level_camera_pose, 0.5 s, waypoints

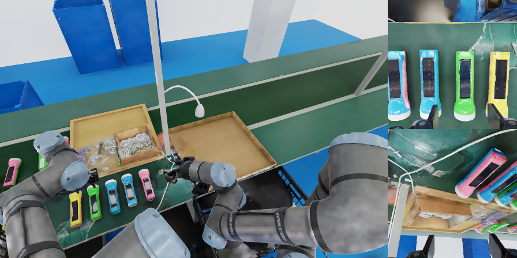R -89 755 496, -64 61 47, -62 -4 -79, 67. L -431 775 413, -2 100 4, -92 0 -39, 60. Camera 962, 1 72 70, 100 -1 0
R478689374436561547438496421067 L392694353498600504408500461060

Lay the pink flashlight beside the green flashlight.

done
